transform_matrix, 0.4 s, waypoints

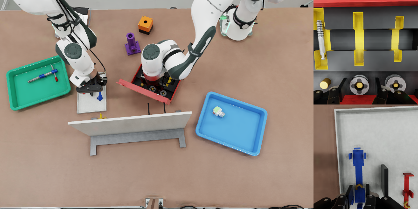R 383 -306 20, 1 0 -100, 10 -100 0, 27. L 394 2 24, 0 0 -100, 42 91 0, 54. Camera 850 35 1043, -33 -1 -94, 0 100 -1
right matrix: 0.995 0.095 0.006 0.383 0.095 -0.995 -0.001 -0.306 0.006 0.001 -1.000 0.020; gripper: 0.027
left matrix: -0.907 0.420 0.002 0.394 0.420 0.907 0.001 0.002 -0.001 0.002 -1.000 0.024; gripper: 0.054

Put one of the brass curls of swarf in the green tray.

right matrix: 0.995 0.097 0.001 0.387 0.097 -0.995 0.002 -0.304 0.001 -0.002 -1.000 0.015
left matrix: -0.910 0.415 0.003 0.397 0.415 0.910 -0.004 -0.005 -0.005 -0.002 -1.000 0.019
